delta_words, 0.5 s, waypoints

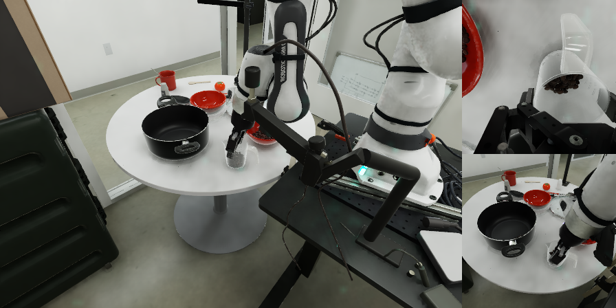R 11 531 645, -20 98 8, -37 0 -93, 81. Camera 597, 0 65 76, 100 0 0

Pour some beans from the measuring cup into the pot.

R right 10 up 104 away 10 tipnear 2 cw 10 tipright 3 close 40
